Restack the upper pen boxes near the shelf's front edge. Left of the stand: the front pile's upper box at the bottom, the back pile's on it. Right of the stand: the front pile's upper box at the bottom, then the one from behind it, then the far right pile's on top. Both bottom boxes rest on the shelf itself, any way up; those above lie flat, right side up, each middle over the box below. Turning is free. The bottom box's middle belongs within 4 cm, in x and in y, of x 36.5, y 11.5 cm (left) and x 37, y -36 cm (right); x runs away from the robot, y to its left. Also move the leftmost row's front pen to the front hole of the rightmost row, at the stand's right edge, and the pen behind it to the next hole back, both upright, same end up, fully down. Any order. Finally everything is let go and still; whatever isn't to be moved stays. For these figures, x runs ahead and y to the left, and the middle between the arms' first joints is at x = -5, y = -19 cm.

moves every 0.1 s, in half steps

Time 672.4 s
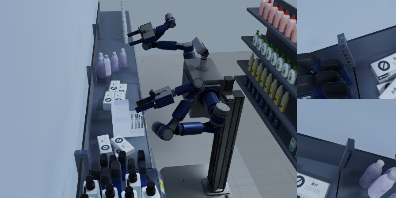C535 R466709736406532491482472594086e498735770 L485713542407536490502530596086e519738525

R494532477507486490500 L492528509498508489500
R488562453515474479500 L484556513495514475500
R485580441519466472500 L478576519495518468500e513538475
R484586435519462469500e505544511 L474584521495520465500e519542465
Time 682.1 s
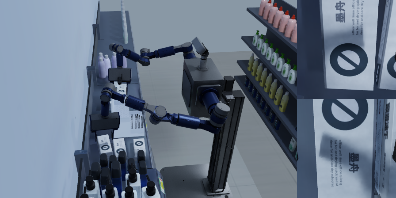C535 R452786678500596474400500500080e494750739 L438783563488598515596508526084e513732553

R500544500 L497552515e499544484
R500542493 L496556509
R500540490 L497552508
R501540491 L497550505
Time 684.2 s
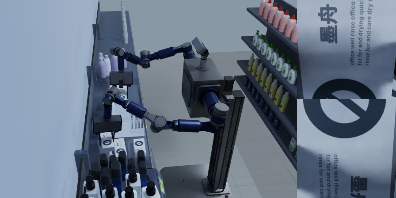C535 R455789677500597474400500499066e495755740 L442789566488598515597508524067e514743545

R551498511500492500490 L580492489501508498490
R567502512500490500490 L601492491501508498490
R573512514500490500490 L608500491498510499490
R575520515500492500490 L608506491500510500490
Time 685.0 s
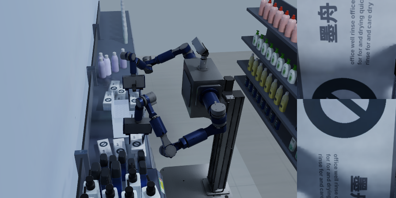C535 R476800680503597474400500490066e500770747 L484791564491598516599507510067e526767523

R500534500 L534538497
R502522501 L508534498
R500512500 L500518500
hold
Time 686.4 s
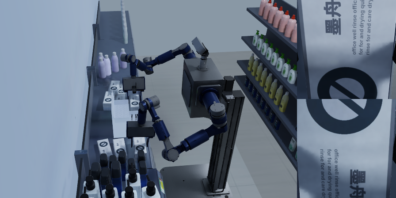C535 R475802681503597474400500490080e500771748 L487793563492598516599506510080e528769522

R481432516 L506416502498494499494
R468420519 L508398517497488498494
R436440509501506503500 L505398545495480497484
R408466500501508503500 L507408568492472494486
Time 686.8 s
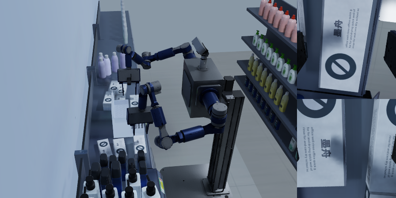C535 R464788684501597474400500493080e496759746 L489772569493599512597504524064e520753529

R402476498499508502500 L506412577490470493482
R402478498499508502500 L507414578490470493485e476392563
R400476497501508503506 L509440589490466493477e486406566
R403476496501508503506 L511462597491464492480
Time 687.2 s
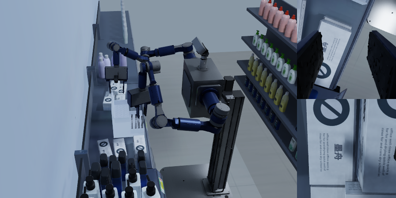C535 R442784684498597474400498499084e494744740 L490757587497600504587501549034e514735544

R417480497501508503500 L511496583493474493483
R433482495501506503500 L510520563493482495488
R465490498 L507516532497490498495
R493496500 L503504507
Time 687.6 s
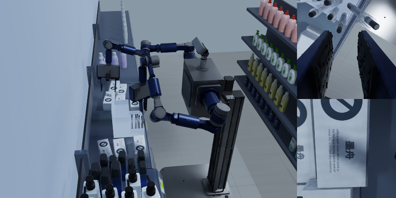C535 R431781684495597474400496502085e495730732 L492759598500600500581500558019e513732554

hold
hold
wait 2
R502520497 L502516487503506499500
R503542492 L504532473508512498500
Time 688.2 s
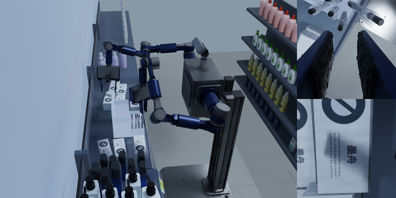C535 R431783682496597474400496502085e494733732 L493761596500600502583499556019e513735552

R502554489 L504542473508510498500
R501556488 L503548478506508499500
R499554487 L502550489
R499550487 L502550501e505532482
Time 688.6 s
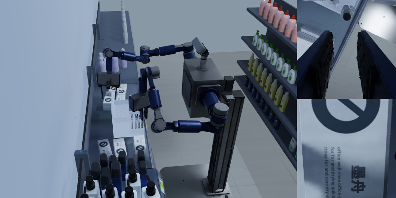C535 R431795680496596474400496502085e494741733 L493771593501600506586496551019e514744546

R500526493500500500467 L496540509e504520491
R499506497500500500467 L493530514
R500500500500500500486 L490518518
R500500500500500500486 L489508519
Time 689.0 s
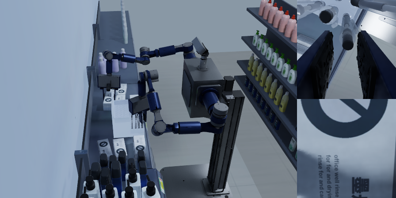C535 R431798679496597474400496502067e494743732 L492777596501600506585496552019e514747545

R500500500500500500486 L494502513500500500487
L498500503500500500487
hold
hold
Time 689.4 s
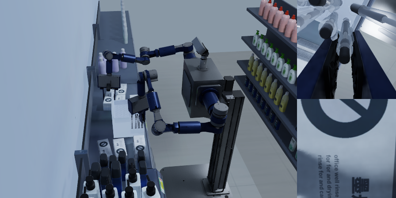C535 R431798679496597474400496502067e494743732 L491777597501600506585496552009e514747546

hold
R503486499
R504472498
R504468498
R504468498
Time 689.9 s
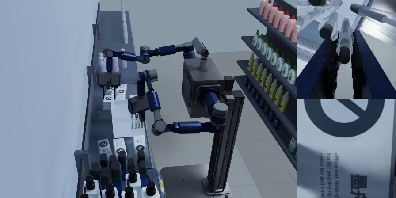C535 R432793679496597475400496502066e494740732 L491777597501600506585496552009e514747546

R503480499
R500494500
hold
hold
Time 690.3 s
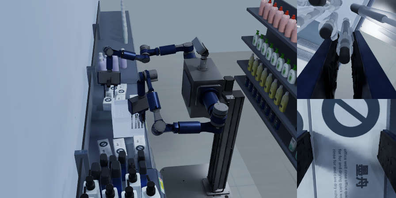C535 R432790679496597474400496502054e494739732 L491777597501600506585496552009e514747546

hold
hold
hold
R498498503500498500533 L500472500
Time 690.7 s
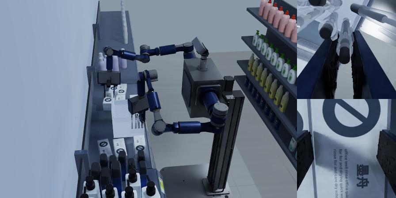C535 R432790679496597474400496502064e494739732 L491776597502600506585496552009e514746547

R495494507500498500533 L499446497
R495494507500500500511 L498432496
R494494505 L499426497
R496516502 L499410497
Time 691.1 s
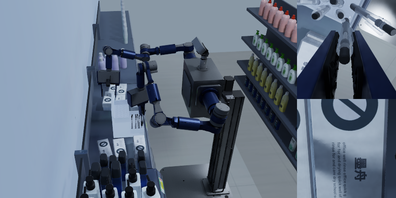C535 R431790680496597474400496501086e494737732 L490762596501600506585496552009e514734550

R498538499 L499396497499502502500
R498538496 L500384500497504501500
R499532494 L502380501
R501516496501500498466 L491406538498504503500
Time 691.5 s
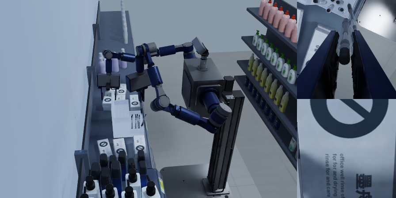C535 R431797679496597474400496501076e494741732 L490738597501600504587497550009e518714558

R501504498499500497466 L481434574496506502500
R500500500500500500487 L479480597
R500500500500500500486 L483516610496502502500
R500500500500500500486 L490550602496504502500
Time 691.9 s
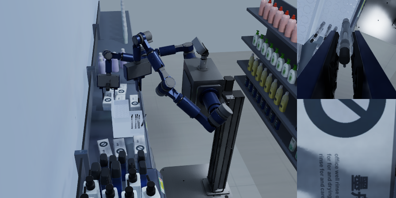C535 R430797680496597474400497501067e494741731 L486736618501600502588498547009e524705580

L499572594496504502500
R503488499 L502584582
R504476498 L503588573497504501500
R504466498 L503578548
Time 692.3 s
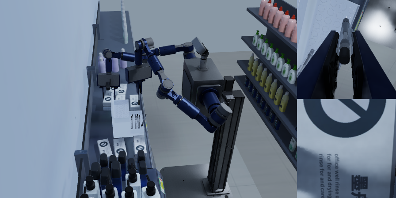C535 R431794680497597475400497501067e494739731 L486753634500600500590500544009e523714589

R504460498 L504568527
R504476498 L500538510
R501494498 L500510500
hold
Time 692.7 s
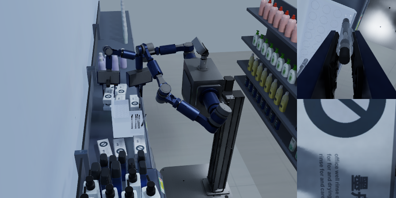C535 R432790679496597475400497501067e494737731 L487760637500600500590500544009e521720588

hold
hold
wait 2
R523496501 L506508502502500501500
R547492503500496500490 L512516503502500504500
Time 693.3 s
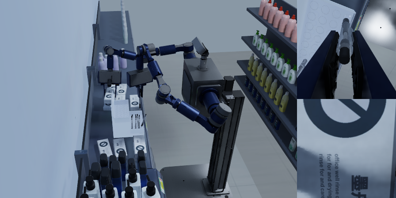C535 R435788678496597474400496500067e494741733 L488761637499600500590501544009e520721587

R571492503500492500490 L508522503
R590496506500494500490 L500528500
R599500507500492500490 L498530499
R600506506500492500490 L500530500
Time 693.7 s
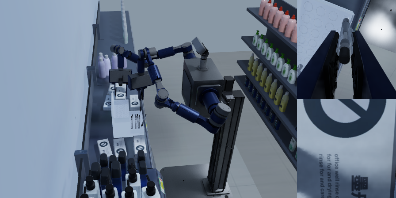C535 R455788679498597474400496495066e495754741 L488767637498600501590501544009e518726584

R599506505500492500490 L500530500
R599506505500492500490 L500530500
R575524503 L500530500
R551540503500496500490 L500530500
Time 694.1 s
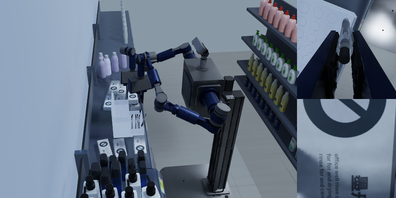C535 R473791680499597474400497491066e497765745 L488773637498600501590502544009e517731583

R525538503 L500530500
R506532502 L500528500
R500516500 L500516500
L500504500
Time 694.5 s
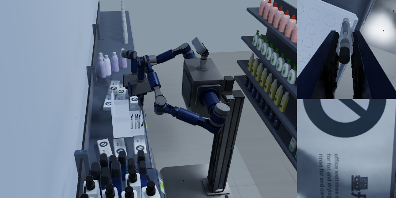C535 R476796680500597474401497490066e499769746 L488777637498600501590502544009e516735582

hold
hold
R500500500500500500514 L500500500500500500510
R500500500500500500514 L500500500500500500510
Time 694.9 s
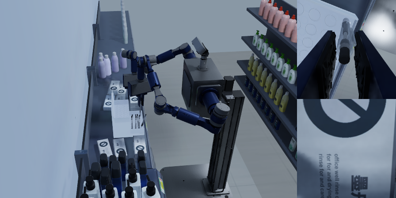C535 R475796680500597474401497490077e499769746 L488777637498600501590502544016e516735582

R500500500500500500505
hold
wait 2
R500472507 L500472500
R500446514 L500442500
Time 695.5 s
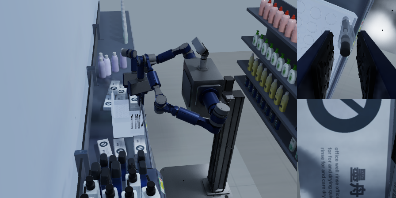C535 R475793681500597474401497490079e498767747 L488774637498600501590501544018e517732582

R480434537500502500500 L499422497
R462430556 L502412494
R440458570500506500500 L499422458500488500500
R422488578501510498500 L498438426500476500500
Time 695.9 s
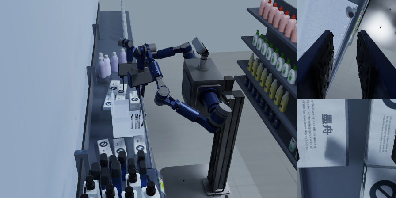C535 R465782694499597474400497493079e496757752 L488757631499600500587501549018e519721581

R417498582499510497500 L496464403500470500500
R417498582499508497500 L497486388501468498500
R417500582501510498506 L495498383499468497500
R417498582501510498506 L497504384499466497500
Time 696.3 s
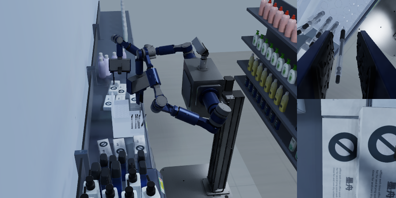C535 R447782711500597474400499499084e496750760 L487754607499600500572501570018e515723564

R429498572499508497500 L499524417501472498500
R439496560499508497500 L499544448500480500500
R469496532 L500528476498490499500
R494498505 L500506493
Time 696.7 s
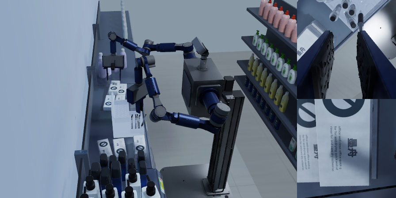C535 R437781722499597474400500504085e496742761 L487760597501600500563500578018e513730554

hold
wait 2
R501510496 L506500499500476500500
R500520493500498500500 L514500497500450500500
R500526490 L517500497500442500505
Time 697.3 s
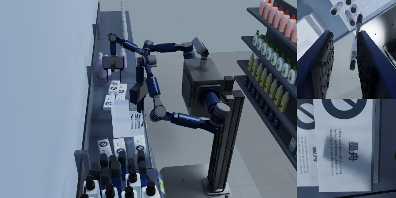C535 R437784721500597474400500503085e496743761 L489759597500600500541500591020e513730554

R501530488 L517500497500440500505
R500534490 L517500497500440500500
R500534490 L517500497500440500500
R501532491 L517500497500440500506
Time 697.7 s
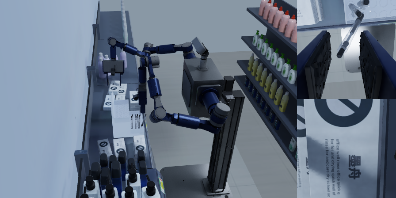C535 R437791719500597474400500503085e496748760 L493759597500600500493500600025e513731552

R500532493 L517502497500440500506e502494482
R500530493 L514518497500458500500e503504478
R500526493 L509532497500474500500
R501514496500498500467 L503530507500488500500
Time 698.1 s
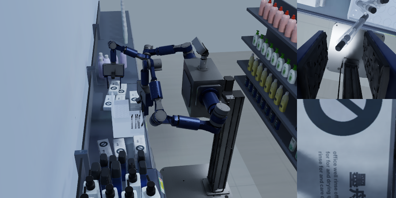C535 R437797717500597474400500503075e497752760 L495763596500600500466500594029e513733549

R501504498500498500467 L497522515
R500500500500500500487 L498512520
R500500500500500500487 L497502525
R500500500500500500487 L498500528
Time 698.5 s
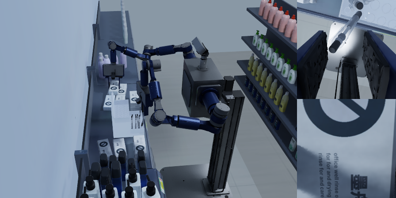C535 R437797717500597474400501503066e497752760 L495766601501600500465500594029e513735552

L498500528
R501486498 L496500527
R504472498 L496500527
R506468499 L498500528
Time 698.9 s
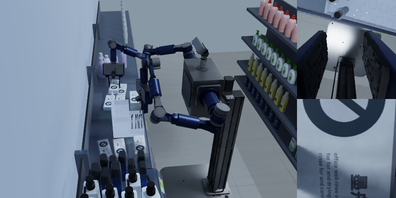C535 R438794717500597475400501502066e496751760 L494766607501600500465500594029e513733556

R504466498 L498500528
R502480497 L498478513
R501496498 L499454497
L494456484500520500500
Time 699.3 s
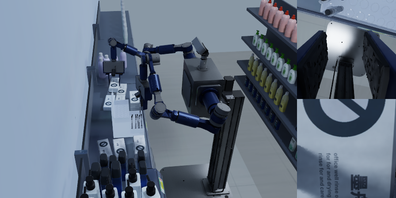C535 R438790717500597475400500502066e496748759 L493760608500600500468500595029e513728559

L489466478500542500500
L485478475500554500494
L483490471500560500494
L483496471500560500495
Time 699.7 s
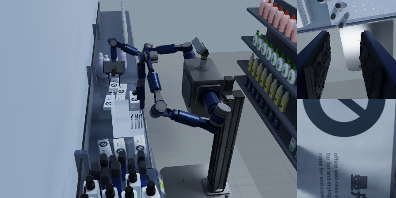C535 R438790717500597475400500502066e496748759 L491756603501600500512500599023e514726557

L485498473500558500500
L487506477500558500500
L489516480500560500500
L492518487500546500500
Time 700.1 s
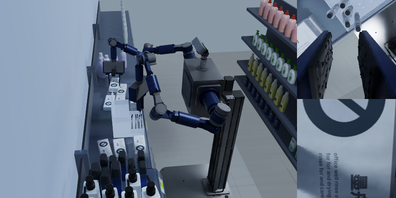C535 R438790717500597475400500502066e496748759 L488758598500600500554500584021e514727555

L494516491500534500500
L496508495500518500500
hold
hold
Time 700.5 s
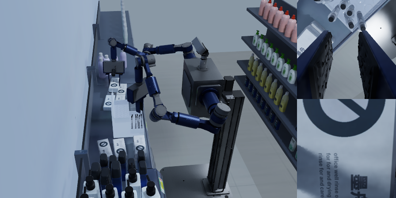C535 R438790717500597475400500502066e496749759 L487759598500600500563500578021e513729553

hold
R508490491 L503510492499524502500
R520482482500498500490 L505520486496548502500
R530470470499496502490 L507526483493556503500
R538462463499496502490 L508528481493560503500
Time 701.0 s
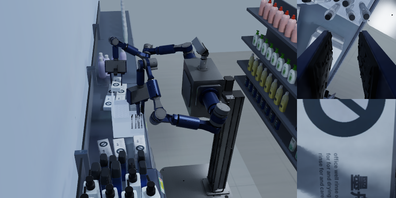C535 R443786712500597474400500501066e496749758 L488763595498600497587504550021e513733551

R545466456500494500490 L505538486496542502500
R551472450500494500490 L501548491497524501500
R553482447500494500490 L501550496497512501500
R555492448500494500490 L497548501
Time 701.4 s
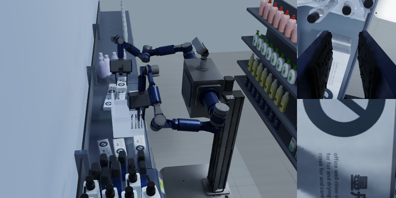C535 R454780701501597474400500497066e495751754 L489773593496600495594506534021e513740548

R556500446 L493534510
R556502446500494500490 L491518520
R556504446500494500490 L491508523
R557504445500494500490 L491504523
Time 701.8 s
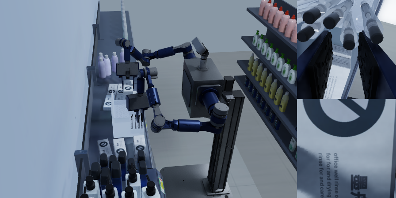C535 R466780689502597474400500494066e495756748 L487777597496600495593505535021e513743550

R553508447500494500490 L495502514500500500486
R551512450 L499500504500500500486
R532526471500496500490
R511538488
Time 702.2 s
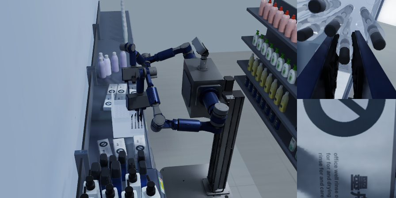C535 R475784680503597474400500490066e496761742 L487777598496600495593505535009e513742551

R502532497
R500522500
R500510500
hold
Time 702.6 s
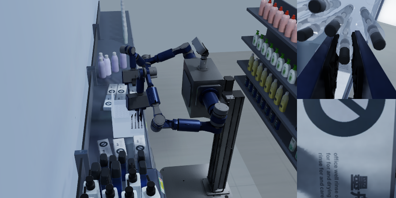C535 R475788680503597474400501490066e497764743 L487777598496600495593505535009e513742551

hold
hold
R500500500500500500515 L502474501
R500500500500500500515 L503446502
R500502500500500500505 L503432502
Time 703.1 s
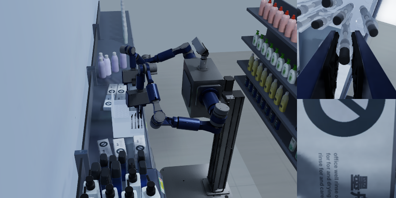C535 R475788680503597474400501490080e497764743 L487770598496600495593506536009e513736553

L502426504
L502408504501522498500
L501394503501540498500
R499486504 L501386503501552498500
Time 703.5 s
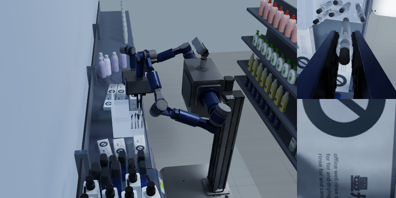C535 R475788680503597474400501490080e497763743 L486750598497600496599504515009e516720559

R500474507 L502380501501562498500
R498460511 L490408529501564498500
R497448515 L478434560501564498500
R498440520 L474478587498564499500
